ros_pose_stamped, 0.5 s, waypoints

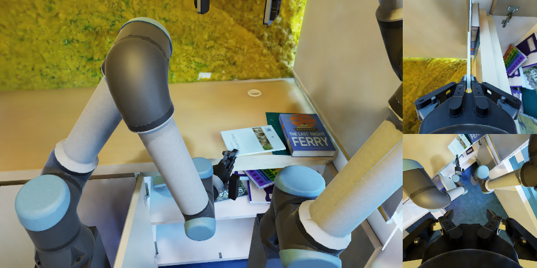R -99 -98 1063, 0 0 -100, -57 -82 0, 85. L 310 -209 450, 82 -57 0, -1 -1 -100, 8. Camera -504 -18 1183, 79 -7 -61, -9 -100 0
right_pose: {position: {x: -0.0987, y: -0.0975, z: 1.0632}, orientation: {x: 0.955, y: -0.297, z: -0.001, w: 0.001}}
right_gripper: {position: 0.0849}
left_pose: {position: {x: 0.3101, y: -0.2095, z: 0.4499}, orientation: {x: -0.330, y: 0.625, z: -0.629, w: 0.322}}
left_gripper: {position: 0.0082}

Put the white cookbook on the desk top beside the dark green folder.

right_pose: {position: {x: -0.0988, y: -0.0976, z: 1.0633}, orientation: {x: 0.955, y: -0.297, z: -0.001, w: 0.001}}
left_pose: {position: {x: 0.3150, y: -0.2104, z: 0.4208}, orientation: {x: -0.330, y: 0.626, z: -0.628, w: 0.323}}
left_gripper: {position: 0.0000}
